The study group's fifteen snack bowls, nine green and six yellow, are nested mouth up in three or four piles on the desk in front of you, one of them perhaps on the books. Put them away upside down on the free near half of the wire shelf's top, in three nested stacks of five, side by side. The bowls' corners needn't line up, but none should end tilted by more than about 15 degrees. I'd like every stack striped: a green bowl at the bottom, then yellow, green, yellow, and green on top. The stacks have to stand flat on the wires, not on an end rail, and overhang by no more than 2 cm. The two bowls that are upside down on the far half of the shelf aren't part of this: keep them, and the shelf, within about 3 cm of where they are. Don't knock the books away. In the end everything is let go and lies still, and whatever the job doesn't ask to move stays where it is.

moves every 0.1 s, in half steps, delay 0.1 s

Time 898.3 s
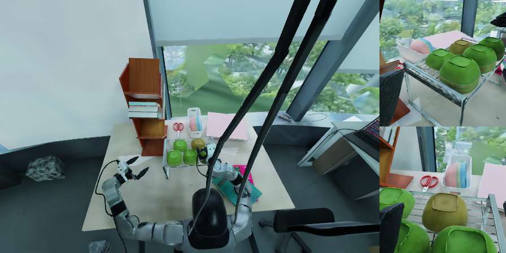C548 R519692379471518594596500529084e568708322 L441687352569503572572500431084e435699281

R582494487503496504500e557516465
R559490488503496506500
R563488488504498505500
R567494486503496504500
R584496484
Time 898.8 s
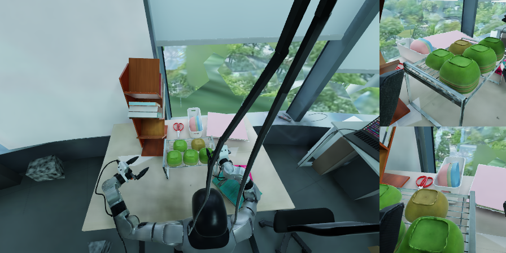C548 R535692377471516594595500530084e578710316 L441687352569503572572500431084e435699281

R559492487
R559490487502498505500
R568494484
R586496480
R559490487
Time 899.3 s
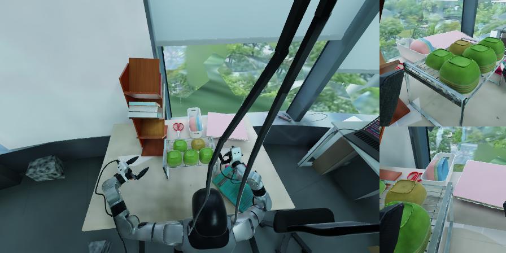C548 R548693374468517593595502532084e586710307 L441687352569503572572500431084e435699281

R562488486
R572494484502502501500
R587498481
R587492478500504500500
R589494478498504499500
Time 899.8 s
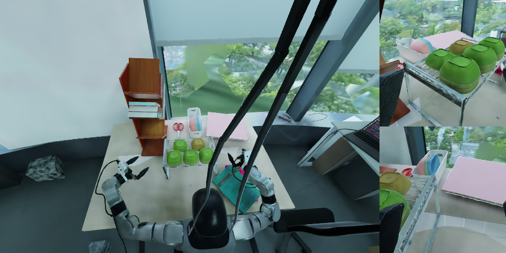C548 R561694370468517593595502532084e592710297 L441687352569503572572500431084e435699281

R576492482
R569494482498506499500
R560494482498506499500
R557498483496506498500
R542494486
